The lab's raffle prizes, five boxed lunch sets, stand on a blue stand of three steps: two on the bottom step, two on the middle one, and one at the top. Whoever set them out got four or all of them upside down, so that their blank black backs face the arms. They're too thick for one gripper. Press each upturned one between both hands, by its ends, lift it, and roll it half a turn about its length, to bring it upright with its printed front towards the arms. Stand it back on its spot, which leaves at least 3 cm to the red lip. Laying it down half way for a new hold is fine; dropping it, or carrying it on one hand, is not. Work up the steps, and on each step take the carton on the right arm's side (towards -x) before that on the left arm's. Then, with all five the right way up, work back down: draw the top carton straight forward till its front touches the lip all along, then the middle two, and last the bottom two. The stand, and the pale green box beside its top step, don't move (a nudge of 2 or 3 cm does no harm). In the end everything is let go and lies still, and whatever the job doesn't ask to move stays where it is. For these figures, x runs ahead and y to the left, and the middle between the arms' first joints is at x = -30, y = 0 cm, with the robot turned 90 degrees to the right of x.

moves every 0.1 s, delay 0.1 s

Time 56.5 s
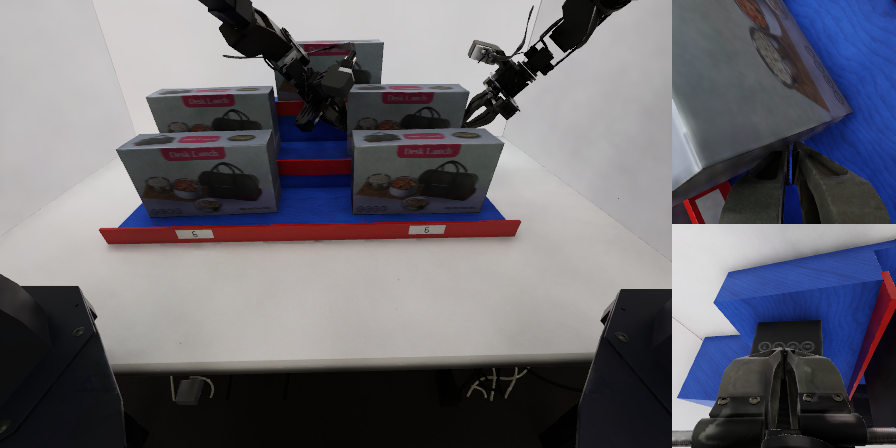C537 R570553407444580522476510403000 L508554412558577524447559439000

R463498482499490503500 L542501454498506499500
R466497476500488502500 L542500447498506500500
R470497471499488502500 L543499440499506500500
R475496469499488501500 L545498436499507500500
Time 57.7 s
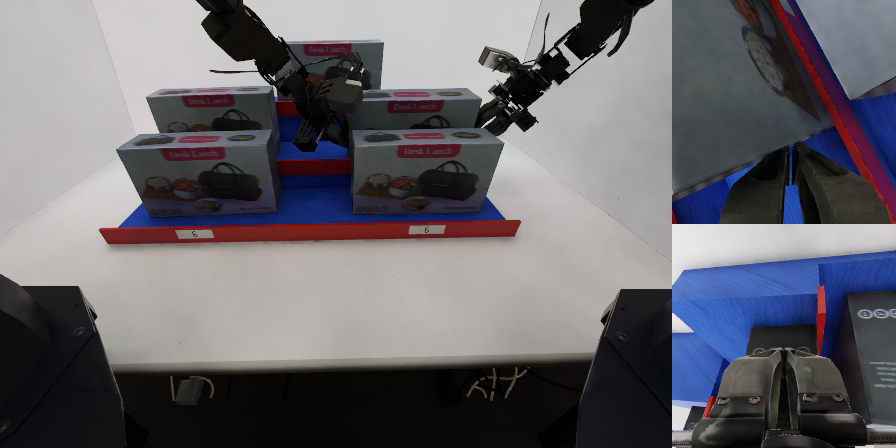C537 R569555393441580515486509401000 L508556394554578531456558431000

R506497497501499497500 L514498489501507502500
R514495504502502497500 L503496502501505502500
R516489504502503498500 L501490503501504501500
R517483503502503499500 L497486504501501500500
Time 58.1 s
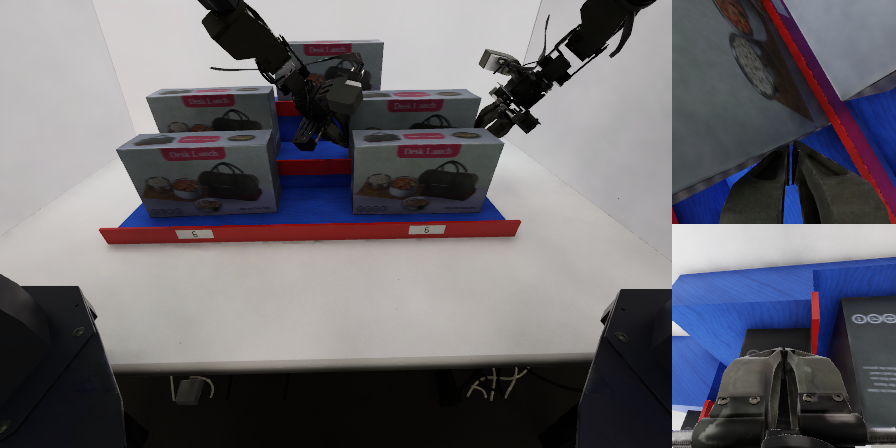C537 R571556392443581514487508401000 L508555393554579529452557433000

R521461509503506495500 L486471505493492494500
R522442514504509491500 L476453509485484489500
R513425519506511489500 L459438514482481488500
R504418520506512488500 L447433516482482489500
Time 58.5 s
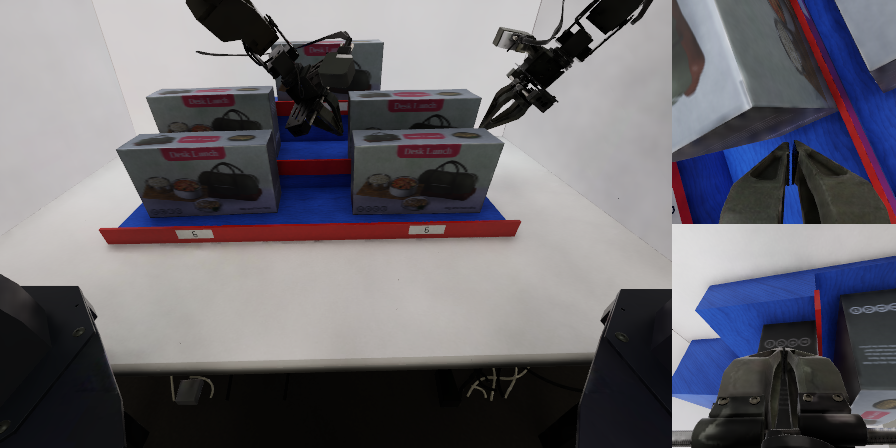C537 R577545394449584520477509403000 L502547395557578525466550420000

R478427518504511491500 L437436514485487492500
R453437517503509494500 L432441512488490495500
R430456514501506499500 L430453509490492497500
R420469512500505502500 L430461508491493499500
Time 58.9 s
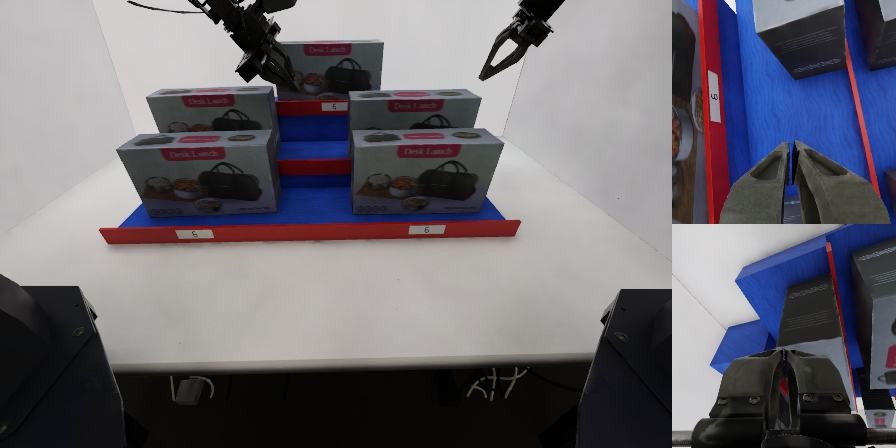C537 R569525400460587527462511408000 L480529400560578520487534407000

R415480511499504504500 L432471507493494501500
R414487510498504504500 L434477506494495501500
R414497509498504505500 L436485505494495501500
R414502509498505506500 L436492505493494502500
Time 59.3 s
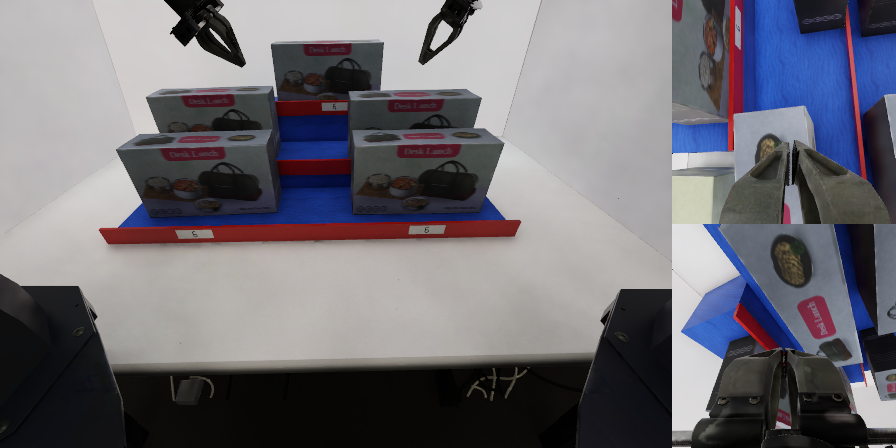C537 R540519403457586526454504411000 L455519403558579518496524403000

R414503509498506508500 L436500504493494502500
R413504509498506509500 L437504504493494501500
R413506510499506511500 L438509503493493501500
R412507510499507513500 L437513502493492501500
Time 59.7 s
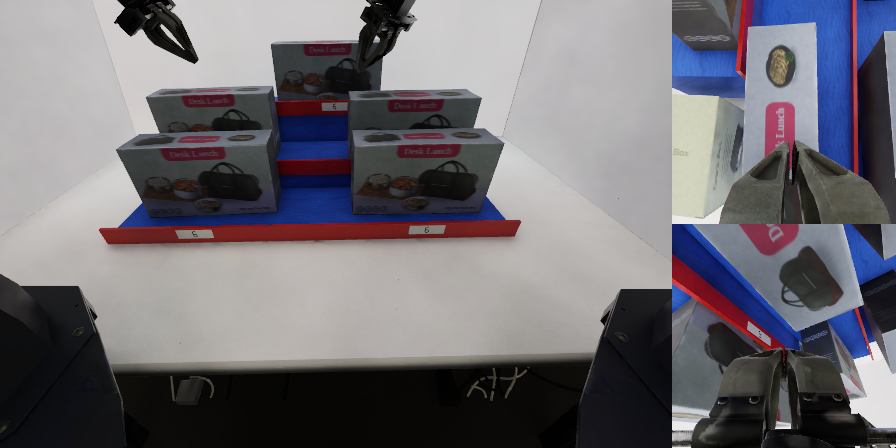C537 R510523405450583525447493416000 L433519405556582516505516401000

R414507512498508515500 L439520501493492500500
R415507513498508517500 L440525501493493499500
R434504511500507514500 L455522500494495499500
R452500508501505511500 L468518500496496499500
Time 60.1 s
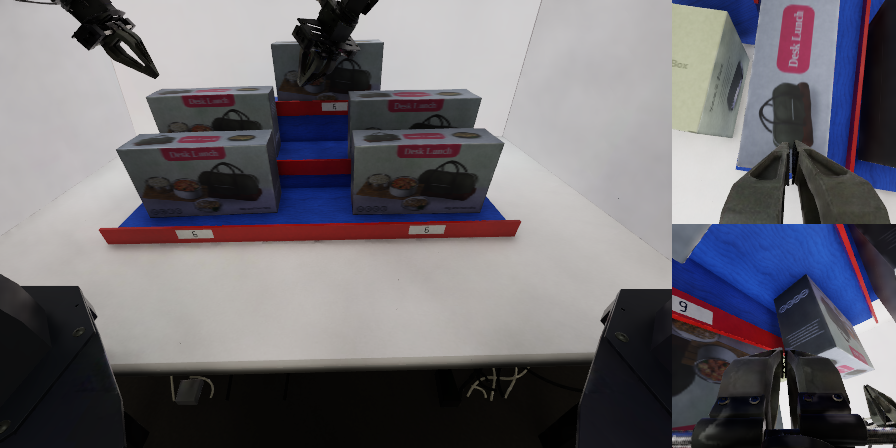C537 R482530409439575526440479423000 L411526405555583514515507401000

R473493507502502507500 L486509501
R487490505503501503500 L497504501
R494487504503500502500
R496488503503500501500
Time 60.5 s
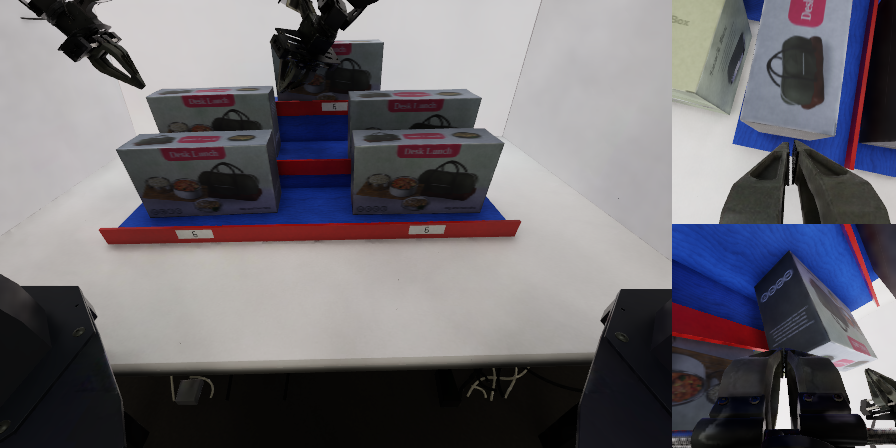C537 R474532410435571527439473425000 L405529405555582514519504402000

R496487503503500501500 L502499501
R496488503503500501500 L502499501
R497491501503499501500
R497494500
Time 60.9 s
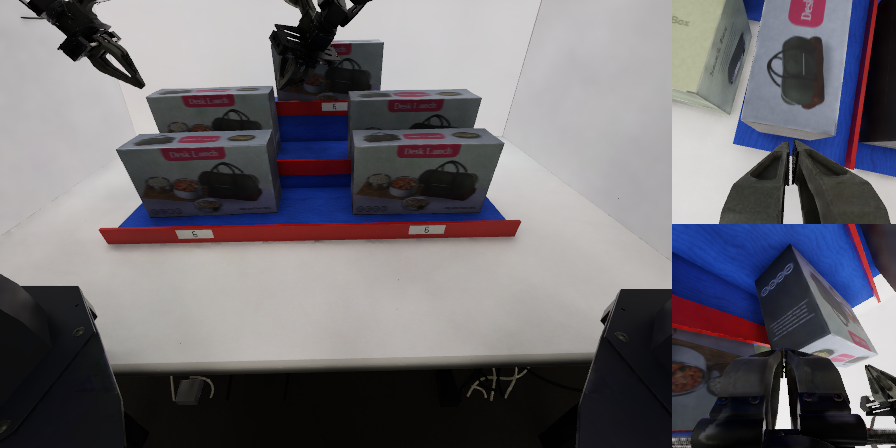C537 R473530411435571528439474425000 L405529405555582514519504402000

R497495499
R498496499 L502500500
R499496500
R500496501
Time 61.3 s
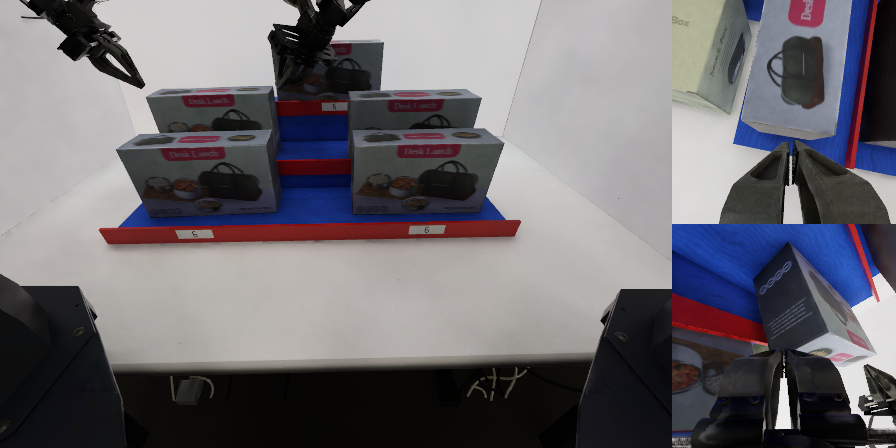C537 R472530411435570528439474425000 L405529405555583514519504402000

R501496501
R500496500
R500497500
R500497500
R500497500
R500497500
R500497500
R500497500
hold
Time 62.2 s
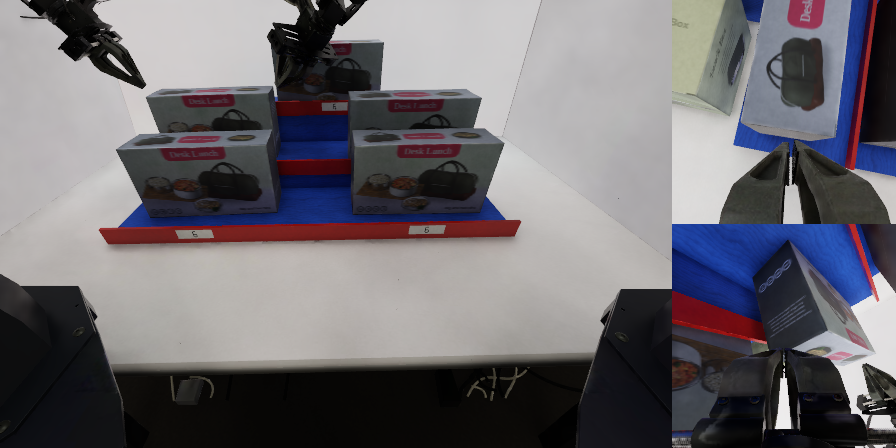C537 R472529411435570529440475424000 L405529405555583514518504402000

hold
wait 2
R500519500 L501519500
R499537499 L502537501
R499551497 L503546501
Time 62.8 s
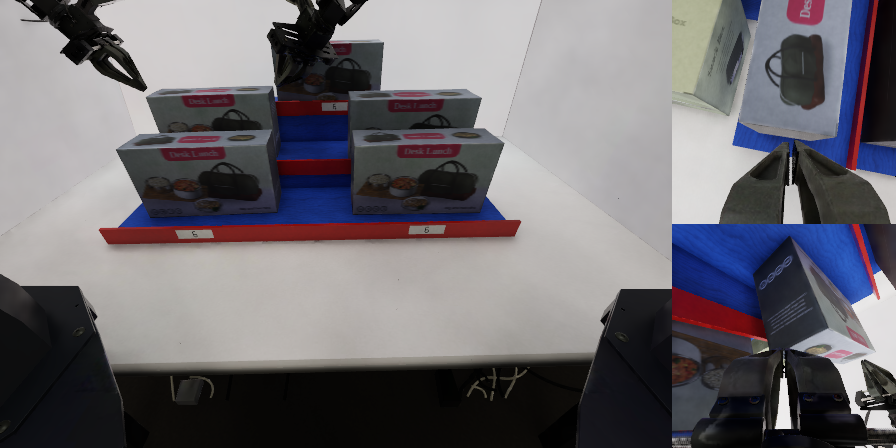C537 R472530411434568531440476423000 L405534405554583514518505402000

R499561496497500498500 L504549501
R499563494495500498500 L505545500
R498560493495500498500 L504541500
R499552493496500498500 L504532501
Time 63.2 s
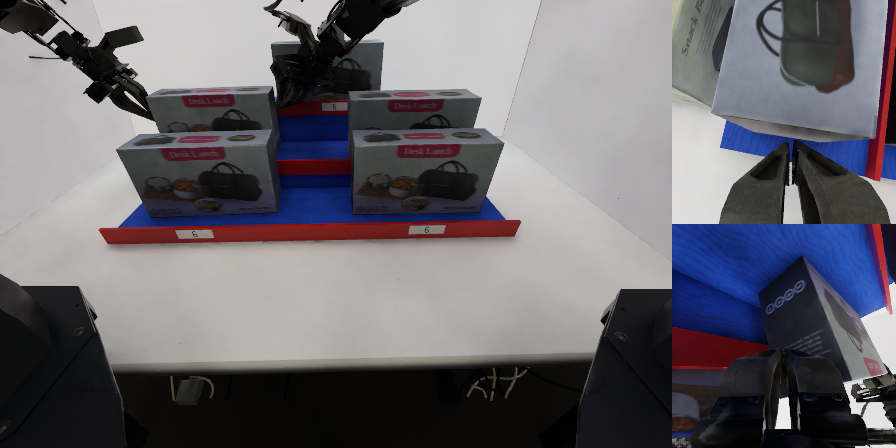C537 R471542412433568531440477423000 L406547406554583514518505402000

R499545492496499498500 L504526500499501500500
R488534483495497499500 L517514503500503498500
R476525474494496501500 L530505506500504495500
R468522462494494501500 L536502502500505494500
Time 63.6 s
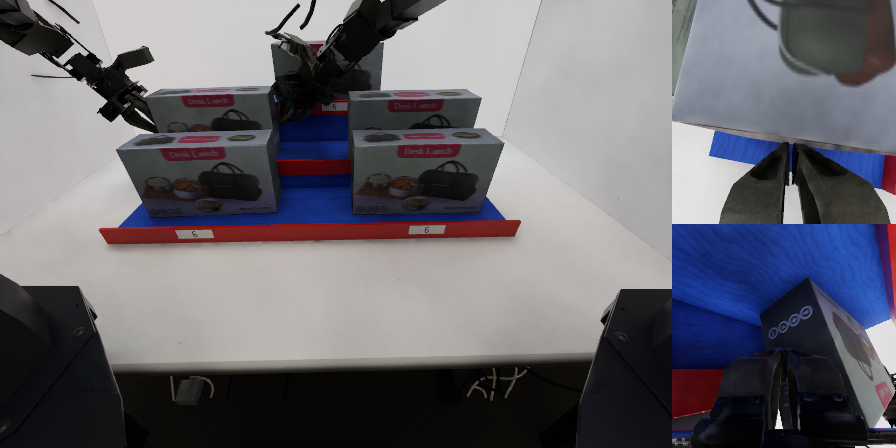C537 R470548411433568531441476423000 L407554406555582514517505402000

R461522449494493500500 L543501499499507494500
R464523441494493499500 L539501492499507495500
R465520434495492498500 L537501483498508497500
R464517428496492498500 L534501478498509498500
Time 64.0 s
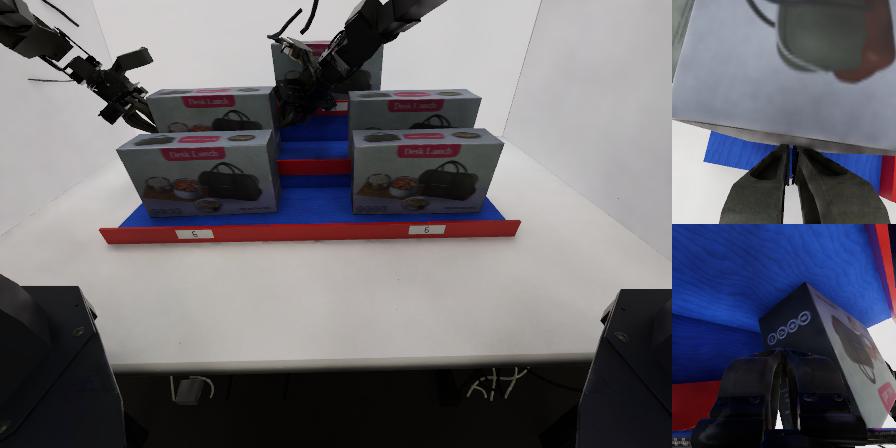C537 R471550409433567532438474426000 L409554404557581514516505402000

R463517424496492498500 L529500476499508498500
R463515424496492499500 L527499476499508498500
R463514426496492499500 L525499478499507498500
R464513433496492499500 L525498484499506498500
